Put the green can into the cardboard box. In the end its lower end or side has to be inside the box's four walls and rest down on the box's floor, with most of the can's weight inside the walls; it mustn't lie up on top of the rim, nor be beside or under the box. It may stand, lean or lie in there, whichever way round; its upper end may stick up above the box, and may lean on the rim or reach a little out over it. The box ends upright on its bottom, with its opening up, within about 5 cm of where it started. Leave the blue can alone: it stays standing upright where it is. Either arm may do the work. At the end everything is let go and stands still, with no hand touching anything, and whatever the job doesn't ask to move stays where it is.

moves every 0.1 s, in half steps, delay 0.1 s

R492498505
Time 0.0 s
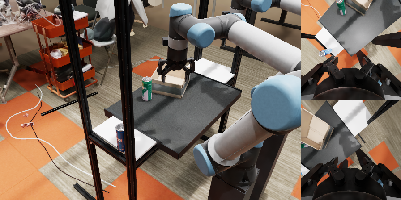C537 R603658576501600499599499517085 L521654483499600502599501514085

R472494515
R438492527
R400492539
R365498542
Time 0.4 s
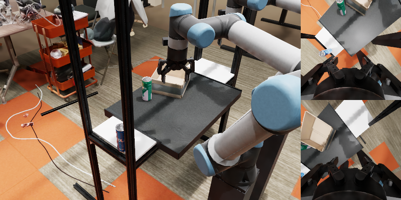C537 R596657579501600499599499517085 L521654483499600502599501514085

R330510541
R300528528
R274546509
R259568481502500501500
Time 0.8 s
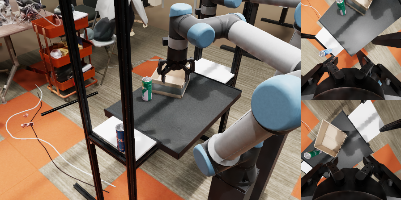C537 R564659586501600499599499517085 L521654483499600502599501514085

R255588454
R265604427
R283612408
R312614398
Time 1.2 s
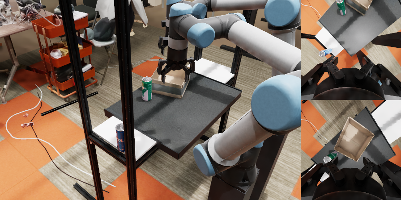C537 R520674578500600500599500517085 L521654483499600502599501514085

R348606400
R389586413
R435558442
R473528471
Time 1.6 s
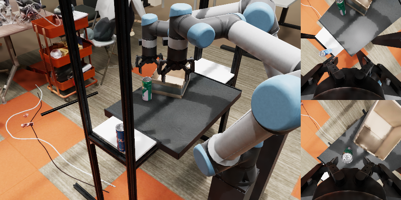C537 R494691561500600500599500517085 L521654483499600502599501514085

R495510492
R501504498
R501504498
R501504498
R501504498
R501504498
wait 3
R501514498
R500526500
